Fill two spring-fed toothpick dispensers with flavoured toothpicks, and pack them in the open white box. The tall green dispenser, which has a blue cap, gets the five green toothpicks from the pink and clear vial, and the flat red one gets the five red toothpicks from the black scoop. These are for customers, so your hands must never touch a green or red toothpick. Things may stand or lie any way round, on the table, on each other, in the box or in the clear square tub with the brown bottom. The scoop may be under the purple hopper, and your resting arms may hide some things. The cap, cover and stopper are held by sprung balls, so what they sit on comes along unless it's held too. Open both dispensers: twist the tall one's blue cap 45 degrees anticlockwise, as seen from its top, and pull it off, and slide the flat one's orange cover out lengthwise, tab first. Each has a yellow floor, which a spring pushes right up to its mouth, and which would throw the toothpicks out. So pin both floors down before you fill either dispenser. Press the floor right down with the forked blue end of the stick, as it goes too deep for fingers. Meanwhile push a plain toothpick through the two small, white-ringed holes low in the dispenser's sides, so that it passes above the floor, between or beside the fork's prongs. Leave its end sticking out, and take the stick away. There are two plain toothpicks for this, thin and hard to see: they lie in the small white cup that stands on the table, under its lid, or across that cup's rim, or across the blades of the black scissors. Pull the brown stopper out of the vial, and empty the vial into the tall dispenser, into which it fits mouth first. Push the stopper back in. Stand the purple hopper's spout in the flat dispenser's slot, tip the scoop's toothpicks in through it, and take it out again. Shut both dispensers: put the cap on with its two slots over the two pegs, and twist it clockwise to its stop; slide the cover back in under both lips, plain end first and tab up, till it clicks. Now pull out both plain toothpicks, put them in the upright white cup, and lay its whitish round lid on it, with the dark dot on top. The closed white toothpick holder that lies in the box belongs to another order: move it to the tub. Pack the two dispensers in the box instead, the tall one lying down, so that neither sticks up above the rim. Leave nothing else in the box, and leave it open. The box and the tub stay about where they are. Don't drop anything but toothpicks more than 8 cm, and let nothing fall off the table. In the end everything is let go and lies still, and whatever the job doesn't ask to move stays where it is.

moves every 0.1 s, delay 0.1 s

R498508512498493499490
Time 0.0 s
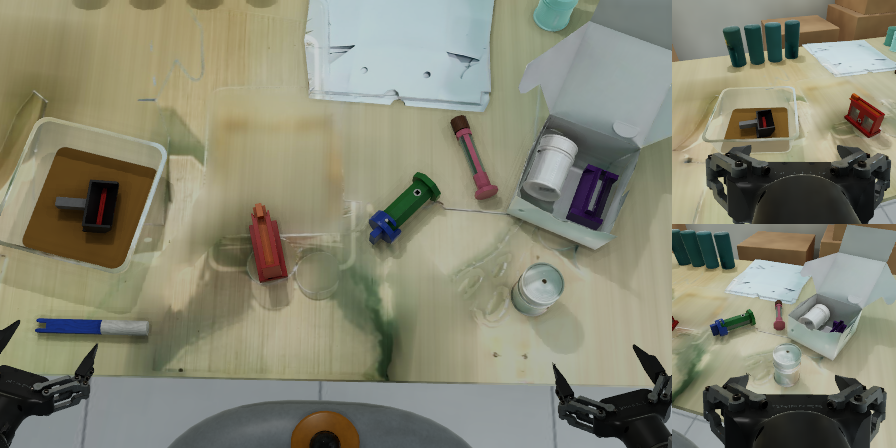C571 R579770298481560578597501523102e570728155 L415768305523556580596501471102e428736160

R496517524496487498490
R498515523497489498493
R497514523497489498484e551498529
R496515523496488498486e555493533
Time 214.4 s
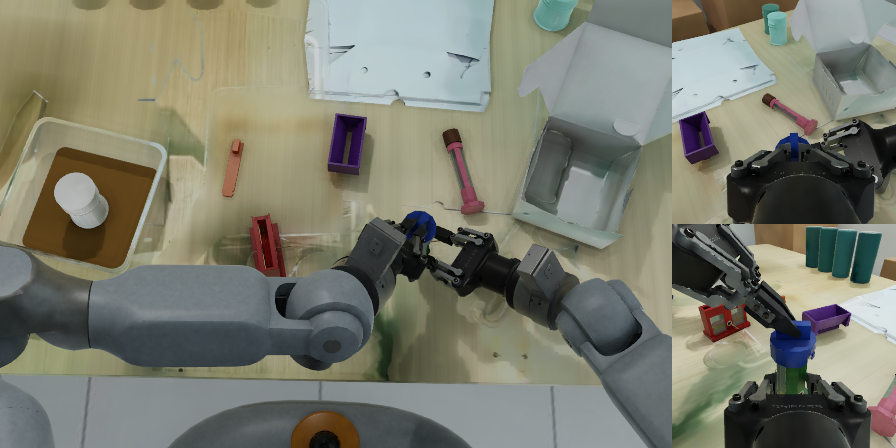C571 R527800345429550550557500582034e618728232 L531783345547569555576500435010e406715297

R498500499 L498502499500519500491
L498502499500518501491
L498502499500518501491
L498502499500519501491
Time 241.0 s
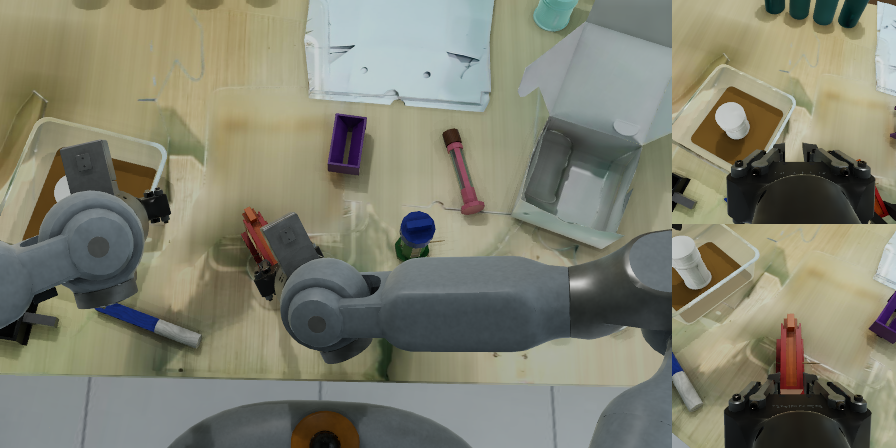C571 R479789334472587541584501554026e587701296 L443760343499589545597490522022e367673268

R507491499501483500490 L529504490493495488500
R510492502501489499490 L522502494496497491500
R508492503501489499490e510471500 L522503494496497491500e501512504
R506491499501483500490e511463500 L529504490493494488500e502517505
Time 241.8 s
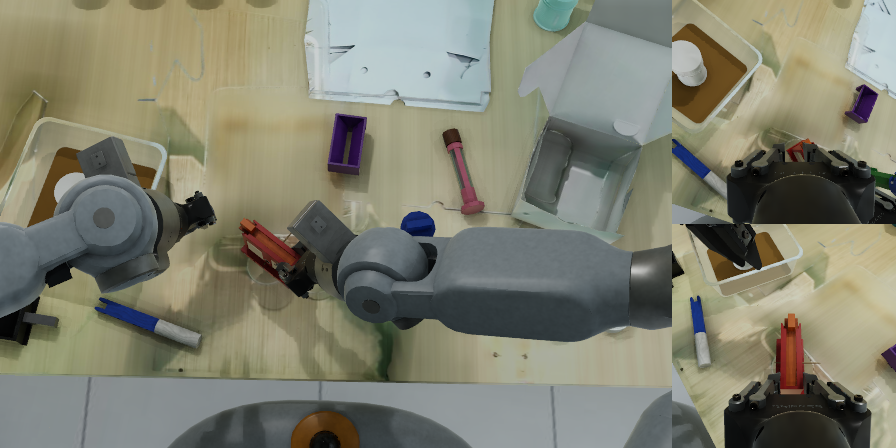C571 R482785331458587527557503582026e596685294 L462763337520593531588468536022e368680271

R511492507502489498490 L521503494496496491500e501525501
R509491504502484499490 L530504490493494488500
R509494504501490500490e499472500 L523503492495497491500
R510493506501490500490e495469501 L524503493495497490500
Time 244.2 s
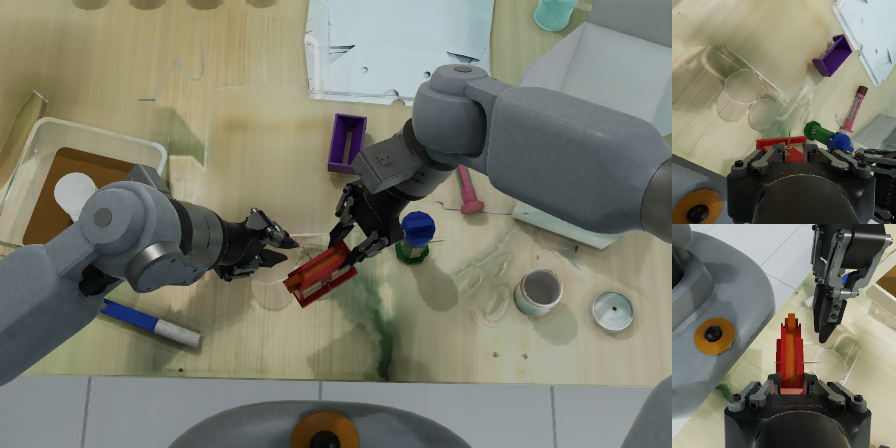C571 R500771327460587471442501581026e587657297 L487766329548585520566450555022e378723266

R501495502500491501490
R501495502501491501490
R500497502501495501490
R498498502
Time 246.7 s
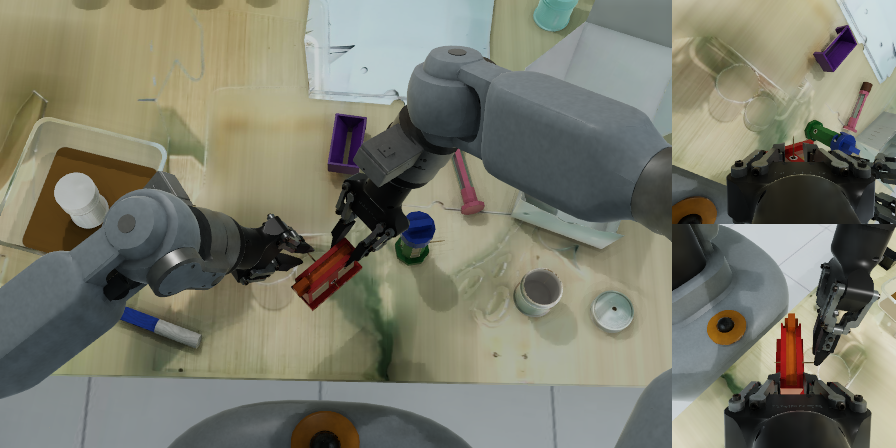C571 R501769328462587467434500575026e586658298 L492774329549585519566449555022e382730265

L502505502
L503506502
L503507501
L503507501
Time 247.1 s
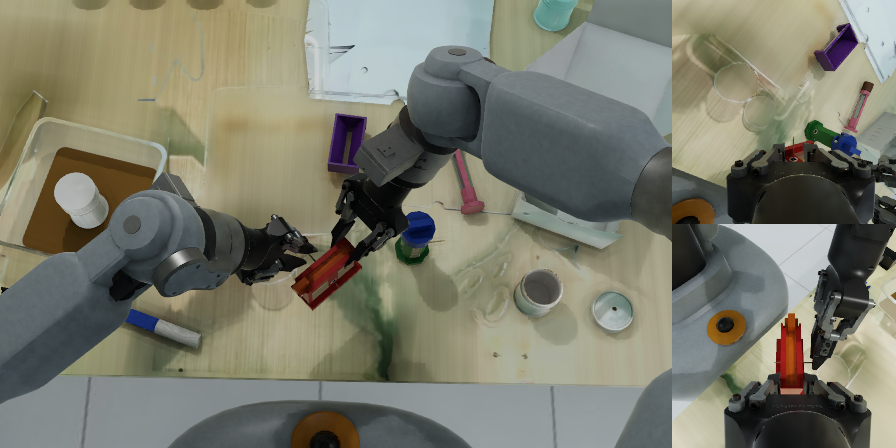C571 R501769328462587468434500575026e585658298 L492775330549585520566449555022e383731265

L503507500
L502505500
L501503500500500500478
L500502500500500500478
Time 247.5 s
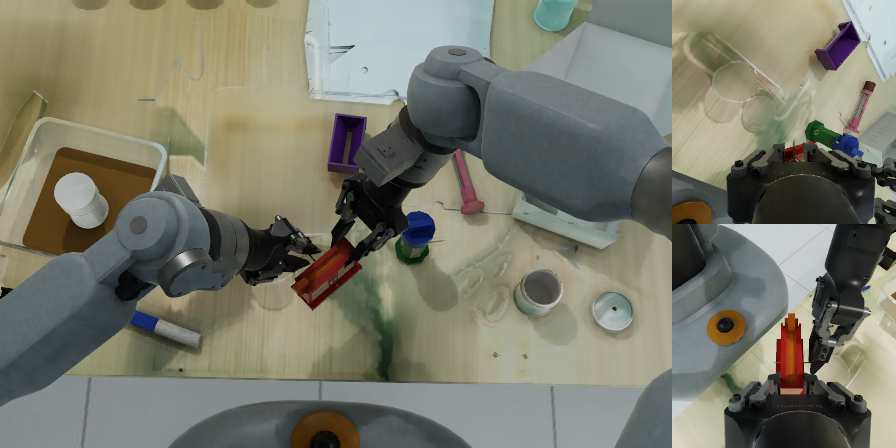C571 R501769328462587468434500575026e585658298 L493777330550585520566449555008e384732265

L500502500499500500487
hold
hold
hold
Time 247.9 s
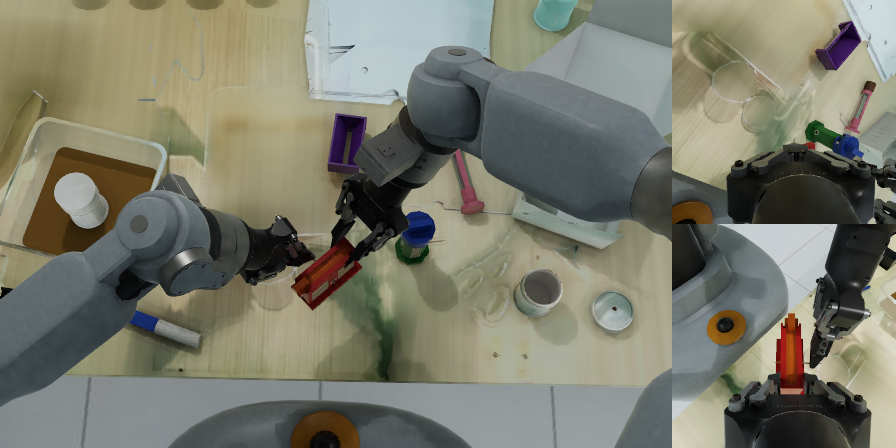C571 R501769328462587467434500575026e585658298 L493777330550585519566449555001e384732265

hold
hold
hold
hold
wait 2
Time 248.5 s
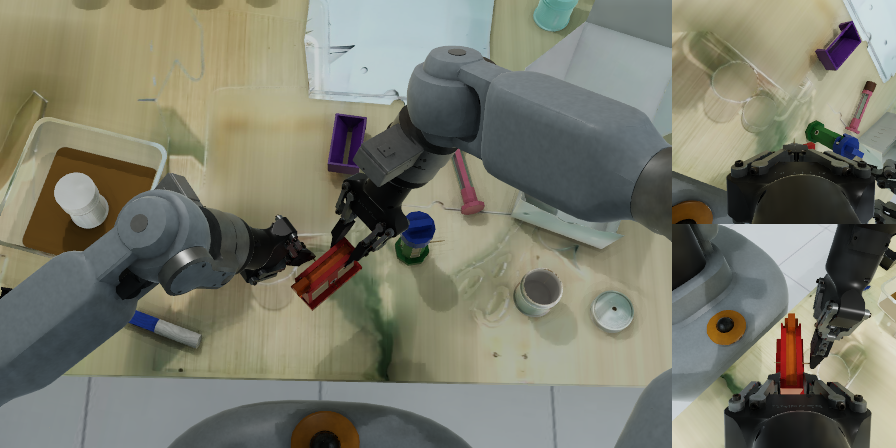C571 R501769328462587468434500575026e585658298 L493777331550585519566449555001e384732265

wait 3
L492500508
L485500517
L478499526
L477499527
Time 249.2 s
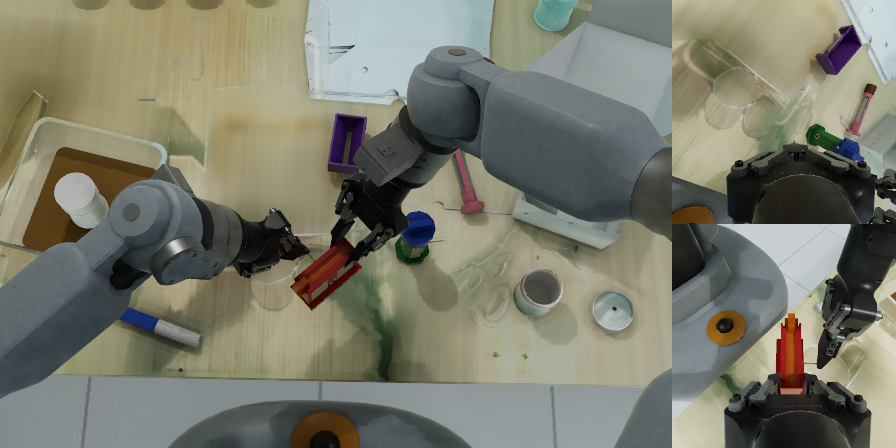C571 R501769328462587468434499576026e587657297 L488778336550585518567449555001e384731266

R509490494500504500490 L494500516505502501500e503504500
R518479488500509500490 L512499506509506501500e508509500
R523472485500512501490 L526498495509510500500
R513483489500507501490 L516499496506506500500
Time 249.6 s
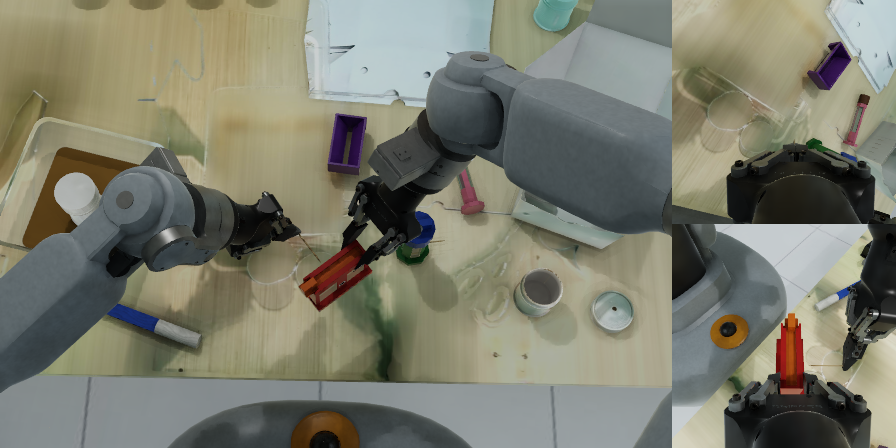C571 R506763324458586472443499582026e593654292 L491778339550584522571446545001e385732266

R518491501500507501490 L516499496506506500500
R526494510500512500490 L521499497509508501500
R533493515500514500490e530507476 L525500495509510501500
R530495515500512501490e526510479 L524499495509509501500
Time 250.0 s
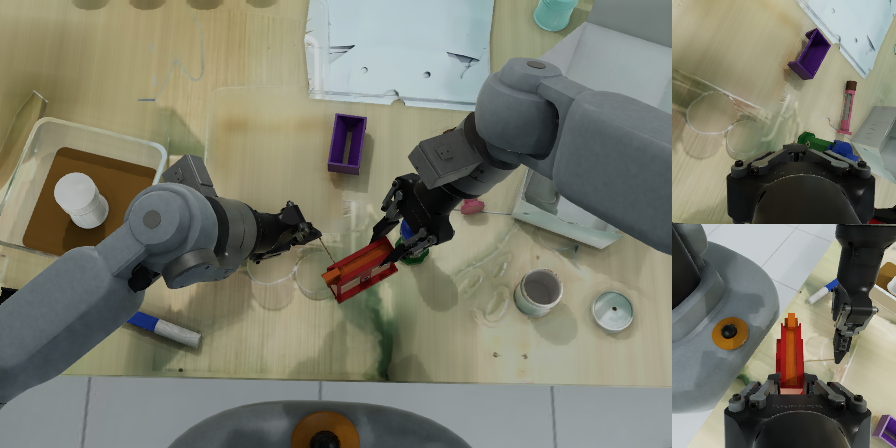C571 R517759328454586479457499590026e604653283 L499778338551582527577443529001e388734268

R529498517500512501490 L522498497509509501500
R532500520500513500490 L524498495509510500500
R523500515500509500490 L516498497506506500500
R524500515500509501490 L516499496506506500500
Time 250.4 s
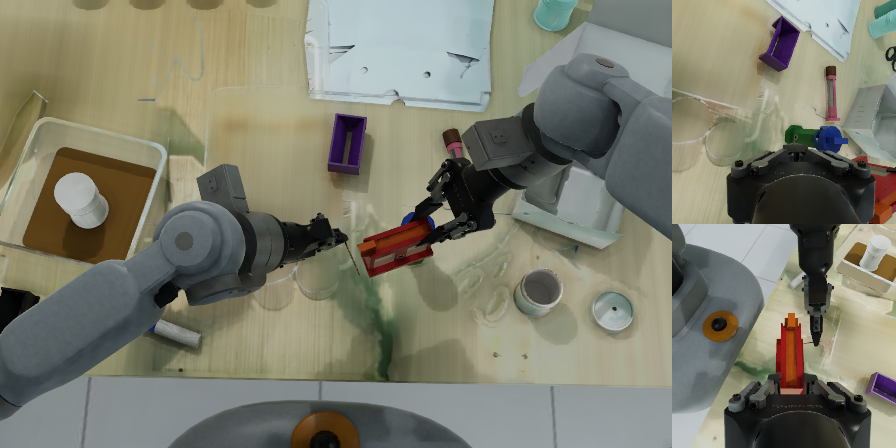C571 R527759334451586485470499595026e611656277 L506778337553579530580441515001e391736269

R528501515500510501490e515511486 L519499497508508501500
R536503519500512500490e517513484 L523499495509509501500
R523502513500508500490 L517498497506506500500
R523503512500508500490 L517498496506507500500
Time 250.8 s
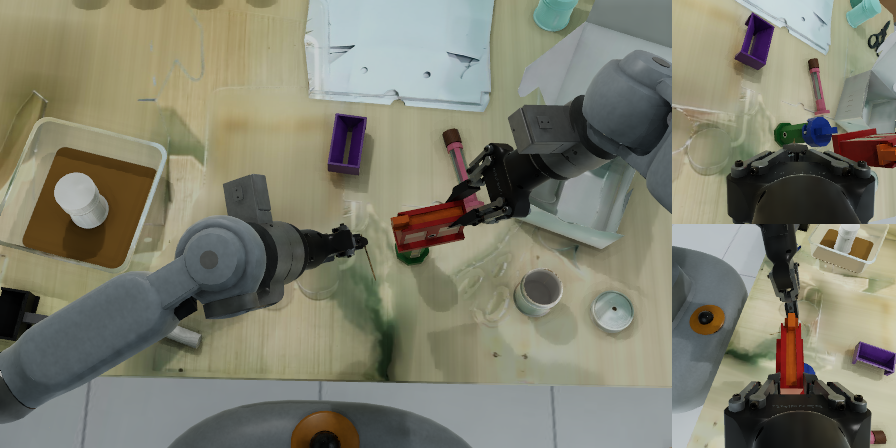C571 R538759340449586492482499598026e615659272 L513779335555577532581442500001e394737271

R529504513500509500490 L519498498509508501500
R537505516500511500490 L523499496509509501500e511508501
R526504511499508500490 L516499496506506500500e508507500
R525505510499508500490 L516499496505506500500
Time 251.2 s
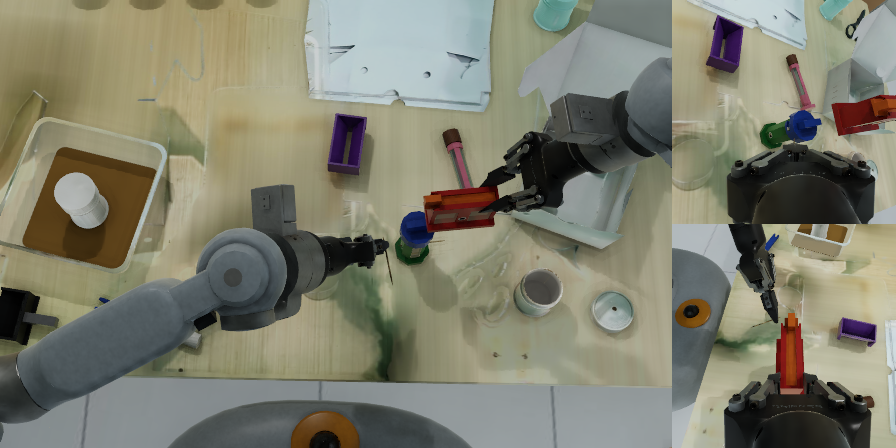C571 R549760345449586498494499600026e619661268 L520779335557574534582444486001e397739272

R529506511500509500490e509512490 L518500497507508501500
R538507513500510500490e511514488 L523499496509509500500
R525504509500507500490 L515500498506506500500
R524504510500507500490 L515500496506506501500
